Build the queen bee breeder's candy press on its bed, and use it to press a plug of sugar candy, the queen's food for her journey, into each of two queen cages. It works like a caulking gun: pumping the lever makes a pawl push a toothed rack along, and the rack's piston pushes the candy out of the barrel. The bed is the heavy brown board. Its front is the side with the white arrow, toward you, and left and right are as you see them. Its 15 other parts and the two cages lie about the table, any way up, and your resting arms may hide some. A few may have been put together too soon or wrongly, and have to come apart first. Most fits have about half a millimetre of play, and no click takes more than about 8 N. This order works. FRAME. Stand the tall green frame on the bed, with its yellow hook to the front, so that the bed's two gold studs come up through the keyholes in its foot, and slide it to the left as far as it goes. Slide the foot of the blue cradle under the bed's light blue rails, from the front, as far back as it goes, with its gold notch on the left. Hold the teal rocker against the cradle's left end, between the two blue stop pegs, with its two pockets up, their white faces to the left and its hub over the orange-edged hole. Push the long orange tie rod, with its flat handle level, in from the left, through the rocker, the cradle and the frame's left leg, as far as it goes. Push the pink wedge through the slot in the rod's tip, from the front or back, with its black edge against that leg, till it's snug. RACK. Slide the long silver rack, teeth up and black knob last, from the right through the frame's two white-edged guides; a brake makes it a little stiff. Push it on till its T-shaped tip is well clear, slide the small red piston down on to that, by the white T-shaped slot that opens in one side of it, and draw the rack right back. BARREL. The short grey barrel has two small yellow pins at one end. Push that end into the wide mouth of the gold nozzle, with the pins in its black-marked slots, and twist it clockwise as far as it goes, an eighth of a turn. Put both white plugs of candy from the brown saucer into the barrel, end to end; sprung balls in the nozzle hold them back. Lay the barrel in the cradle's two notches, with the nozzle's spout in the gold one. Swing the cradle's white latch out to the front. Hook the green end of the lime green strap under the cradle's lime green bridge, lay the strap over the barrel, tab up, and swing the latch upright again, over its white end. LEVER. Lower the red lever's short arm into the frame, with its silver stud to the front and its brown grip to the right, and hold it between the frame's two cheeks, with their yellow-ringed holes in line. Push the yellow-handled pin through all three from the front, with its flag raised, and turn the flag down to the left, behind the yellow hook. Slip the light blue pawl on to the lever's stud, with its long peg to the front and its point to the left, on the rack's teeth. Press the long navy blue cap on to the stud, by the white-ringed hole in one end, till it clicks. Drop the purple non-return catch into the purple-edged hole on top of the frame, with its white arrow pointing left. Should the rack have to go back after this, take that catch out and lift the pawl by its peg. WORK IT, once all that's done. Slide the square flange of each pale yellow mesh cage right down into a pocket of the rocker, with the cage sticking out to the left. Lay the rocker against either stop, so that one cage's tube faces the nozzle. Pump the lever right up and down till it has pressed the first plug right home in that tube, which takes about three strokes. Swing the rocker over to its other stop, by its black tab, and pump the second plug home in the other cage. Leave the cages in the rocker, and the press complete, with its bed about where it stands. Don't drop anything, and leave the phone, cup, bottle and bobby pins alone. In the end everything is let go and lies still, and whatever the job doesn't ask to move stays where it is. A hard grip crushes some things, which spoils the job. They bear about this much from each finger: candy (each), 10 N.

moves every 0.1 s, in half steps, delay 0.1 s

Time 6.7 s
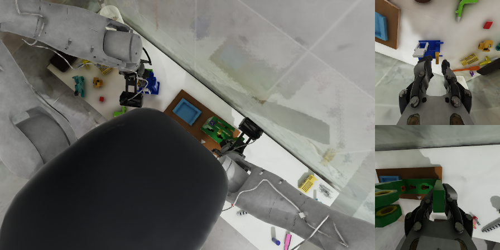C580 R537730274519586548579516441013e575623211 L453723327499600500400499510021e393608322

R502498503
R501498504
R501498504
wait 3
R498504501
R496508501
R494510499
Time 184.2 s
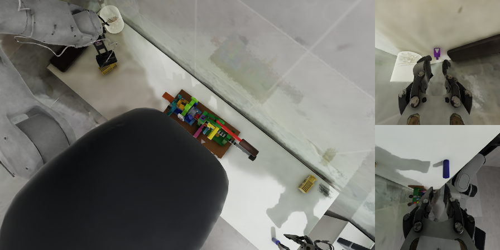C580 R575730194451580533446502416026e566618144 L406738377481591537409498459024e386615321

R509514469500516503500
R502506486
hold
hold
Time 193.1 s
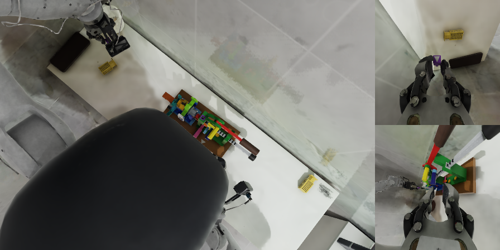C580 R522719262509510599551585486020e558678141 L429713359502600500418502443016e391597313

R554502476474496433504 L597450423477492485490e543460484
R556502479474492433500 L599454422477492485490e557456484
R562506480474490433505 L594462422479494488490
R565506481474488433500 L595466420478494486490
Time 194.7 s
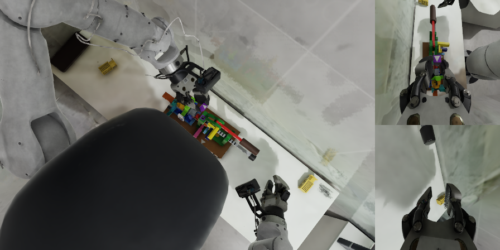C580 R571724243526560576554426540032e568631141 L509701295556557440438481424016e426600322

R554494479464464450500 L509536499485490493490
R555494480462462451500 L500514500494496499490
R553498481461460452500
R553500484462458454500
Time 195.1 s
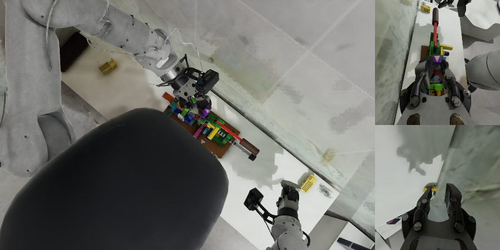C580 R581724239529570565510430571032e568621145 L511707294561549438441475423016e428610327

R552506487461454456500
R552510487461454459500
R552516487460454462500
R550522491459452463500
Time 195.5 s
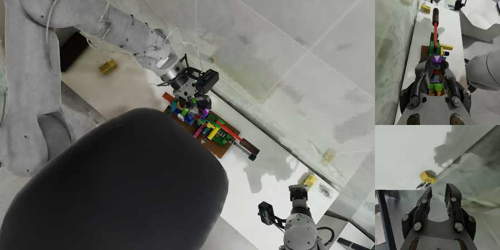C580 R591726235532578554465457583032e570616151 L511707294562548438441475423016e428610327

R545530495461452466500
R538534498462454471500
R524536500470464479500
R515532504478472486500
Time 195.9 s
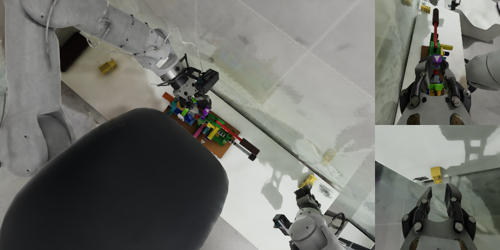C580 R599732234534584542432491573032e573614162 L511707294562548438442475423016e428610327

R506520501487486492500e509498540
R504504502
hold
R502498503
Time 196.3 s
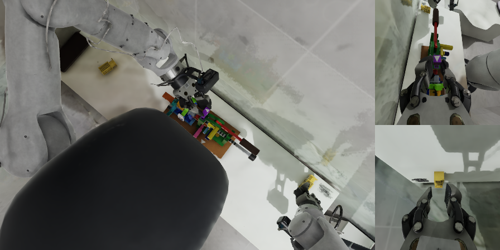C580 R600735234534586539425500566032e575613169 L511707294562548438442475423016e428610327

R502498503
R502498503
R503498500
R503498500
hold
L499506498498502501490
L497512500
L498512501500502503490
L500510500
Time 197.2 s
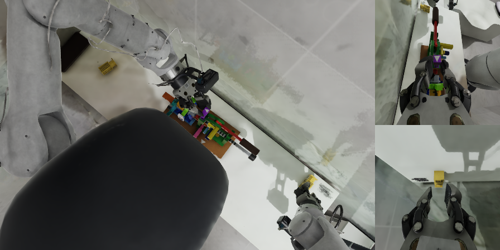C580 R600735235534585539425500566032e575613169 L511708294561548437441474423016e428611327

L500508503504502499490
L498506504508500497490
L496506501513500491490
L492506499516500488490
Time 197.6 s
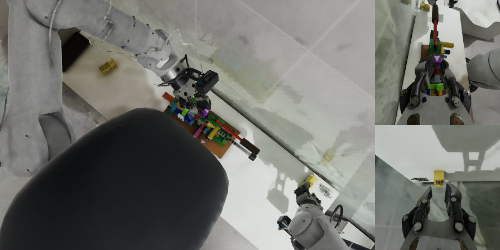C580 R601735235534585539425500566032e575613169 L511709294561549438440478423016e428612328

L490506497519500486490
L491508494521500485490
L492514496516498491490e479510505
L496520498508498497490e487516507
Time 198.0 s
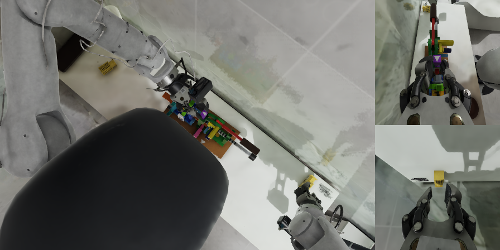C580 R601735235534585539425500566032e575613169 L510710293566550444438495422016e425611328

L498514501
L498508501
L498504501
L498504501
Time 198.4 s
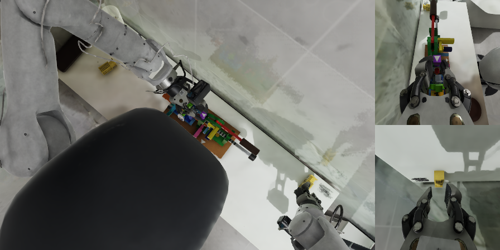C580 R601735235534585539425500566032e575613169 L510712293567550446439497421016e423613329

L498504501
L498504501
hold
L498502501500500500514
L498502501500500500507
L500500503500500500505
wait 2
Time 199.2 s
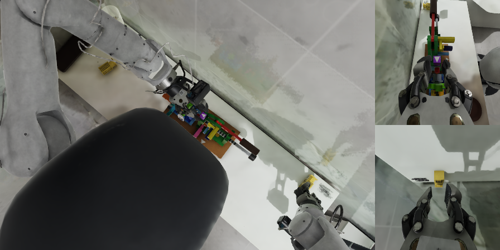C580 R601735235534585539425500566032e575613169 L509712293567551446439497421023e423613329

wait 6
R505512506500500500508
R508524511501502502508
R508528514501502502505
R508528514
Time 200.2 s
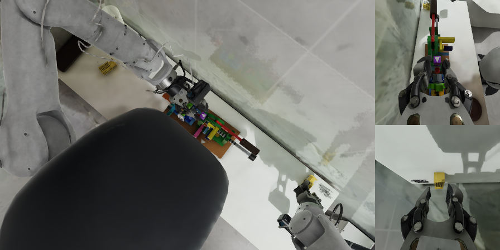C580 R602738236534586539426499567039e577616170 L510712293567551446439497421023e423613329

R508522511
R505518506
R502508506
R500502503
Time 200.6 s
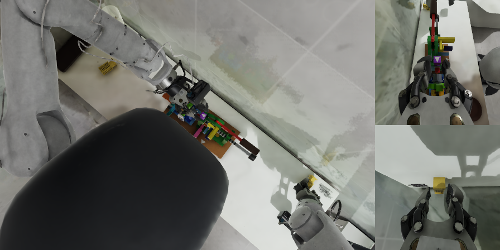C580 R603742237534586539426499567040e579620172 L510712293567551446439497421023e423613329

R500500503502500499460
R500500503500500500460
R498500501500498500474
R498500501500498500474
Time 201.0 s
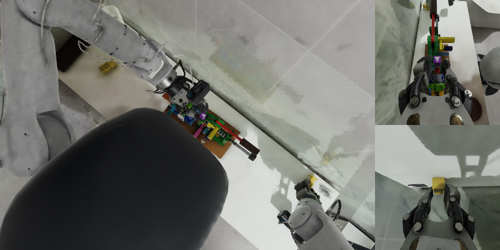C580 R603742238534585539426499567027e579620172 L510712293567551446439497421023e423613329

R500500500500500500474
R500474500500500503490
R498448501502500506490
R483414514509500526490
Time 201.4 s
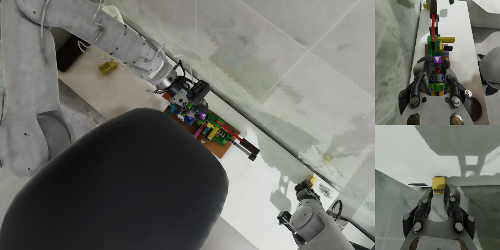C580 R603739238532586539426498567027e577617171 L510712293567551446439497421023e423613329

R466394522513500545490
R455386537517502544490
R443394544516502543490
R423408550515500541490
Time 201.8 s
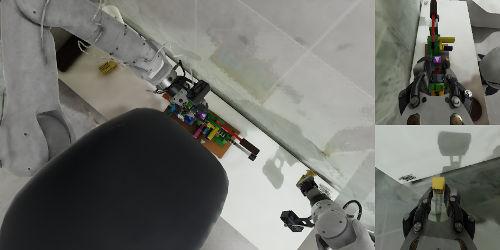C580 R592720242504589546431469566027e570607162 L510712293567551446439497421023e423613329

R418416554514500537490
R406424558516498536490 L487490509
R402430558516498536490 L474480519
R397438559515500534490 L475462523492490503500
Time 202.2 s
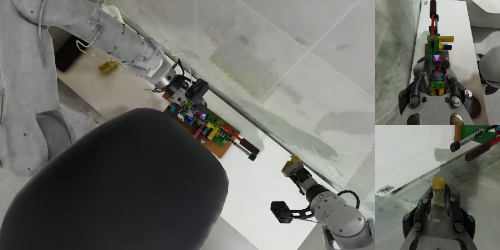C580 R574704253480582554445445562027e567605158 L508711294567551446438497421023e421612328

R397442559515500534490 L482448523486482508500
R392448558515498534490 L495448511472468515500
R390454557515500534490 L506450498459456522500e452484488
R388460556516500536490e527540513 L503462483451458525500e460492492
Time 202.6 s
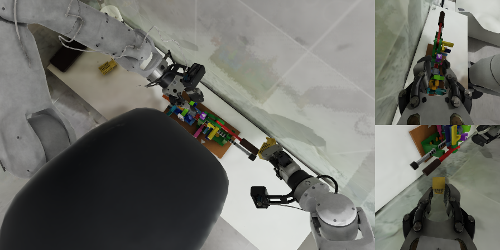C580 R553693265461568562461427556027e570609158 L506702298573548451456478413023e413607326

R386464555517500537490e532542524 L502466479448462523500
R384474554520502542490 L496476474446466524506
R380482552522502544490 L492480469444468525506
R392508538522504551490 L492484464441472525507e483506500
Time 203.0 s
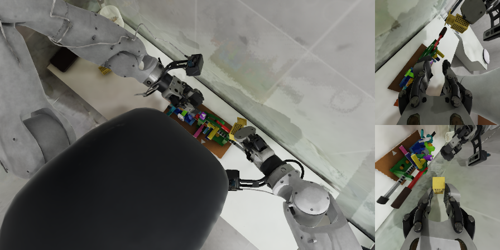C580 R530685277447545572486411544027e576617164 L506695294578543455488439422026e408605324

R405526529524506554490 L492486461440474523500e481514504
R446546507517508544490 L495484459437476518505
R477550492513506532490 L494484457434478515500
R495532494506504515490 L496486464433478513500
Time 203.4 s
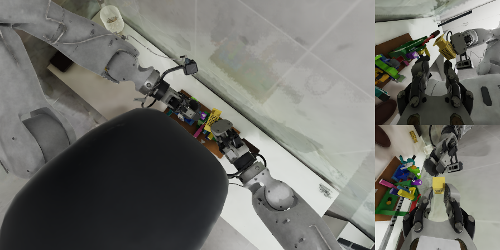C580 R515688282441512580518406528027e582629178 L505691287582534453512411457032e405607325

R495516496 L497488468432480512500
L501490477437482508500e474562519
L503494483439482504500e468574518
L503502493451484501500
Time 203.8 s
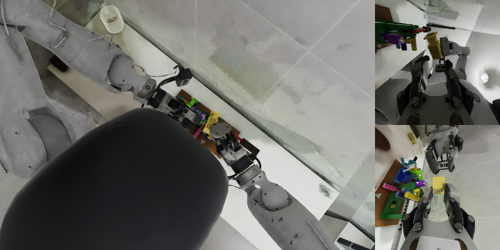C580 R515692282441509580522406527026e583633180 L506688283587518454522403505033e403616328

L500512497464490501500
L500510497481496501500
L500506497e491518501
Le489510498
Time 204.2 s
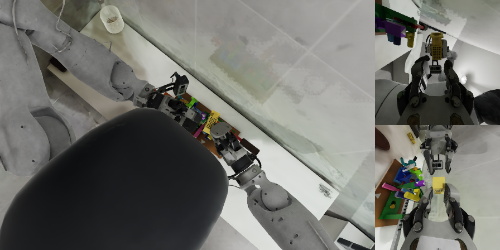C580 R515691282441509580522406526026e583633180 L506689282590508457522406526033e401624330

hold
hold
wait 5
L514500492502498499500
L531502485
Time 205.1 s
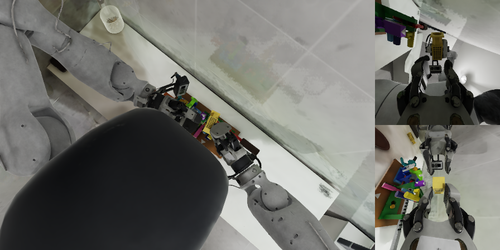C580 R515691282441509580522406526026e583633180 L507689282590508457521406526033e401625330

L530502481
L522502486e508522504
L511500495e492520503
L506498501
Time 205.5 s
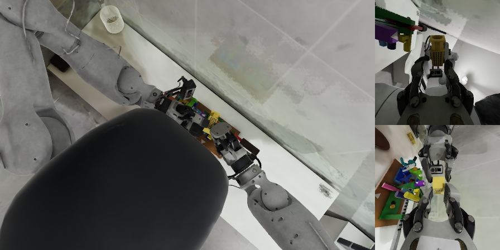C580 R515691282441509580522406526026e583633180 L512690279590508457521406526033e405627331

L501500502502500499467
L501502502502500499467
L501500502500498500475
L501500502500498500475
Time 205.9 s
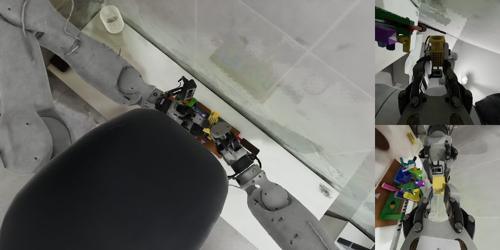C580 R515691282441508580522406526026e583633180 L512690279590508457521406526026e405628331

L500500500500500500475
hold
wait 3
R500500500498500501514
R500500500498500501507
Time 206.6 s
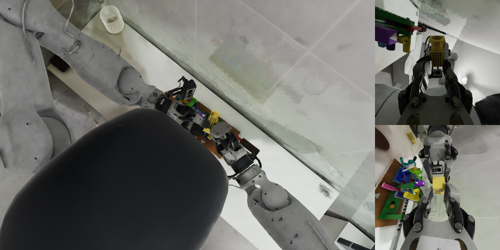C580 R515691282441509580522406526027e583633180 L512690279590508457521406526025e405628331

R500500500500500500505
hold
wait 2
R514496482 L494504505513514498490
R528494463 L487506509525528497490
